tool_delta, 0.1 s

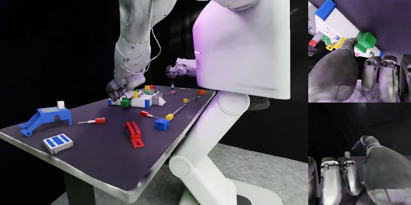R 159 102 1375, 12 -11 99, 91 -39 -15, 44, tips -43 -68 201, -39 -120 200, -18 -75 99, 1 -78 90, 19 -87 80. L -151 190 773, 12 86 49, -96 -1 27, 48, tips -49 68 199, -47 126 200, -17 75 101, 3 76 93, 21 82 84. Camera 243, 0 26 97, 100 0 0

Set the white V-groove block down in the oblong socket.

R472496487504474513503t500500500i500500500 L500500500500500500503t500501500i500499500r500500500
